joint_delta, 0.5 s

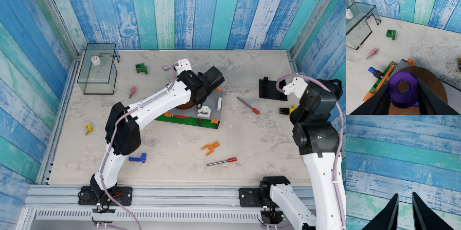R joints 2 45 60 -26 50 -90, 242 -421 390, 67 -73 -13, 20 1 98, 18. L joints -52 121 116 -68 -52 -65, 387 29 212, 73 34 -59, 40 -92 -4, 32. Camera -177 29 949, 49 2 -87, 2 -100 -2

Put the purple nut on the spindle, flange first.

R500500500502500500501 L488511489555521501468
